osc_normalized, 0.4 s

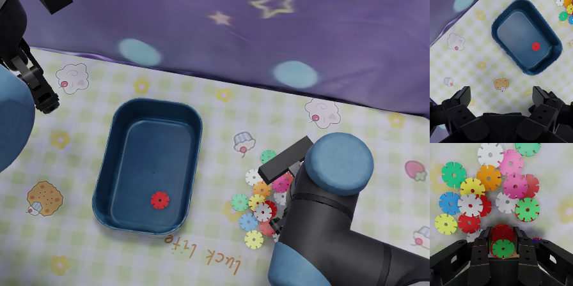R 269 -156 22, 0 0 -100, 67 -74 0, 30. L 326 230 311, -1 1 -100, -68 -73 0, 85. Camera 79 -35 802, 37 5 -93, 13 -99 0

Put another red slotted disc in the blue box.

[0.017, 0.016, 0.047, 0.000, 0.000, 0.000, 0.29, 0.000, 0.000, 0.000, 0.000, 0.000, 0.000, -1.00]
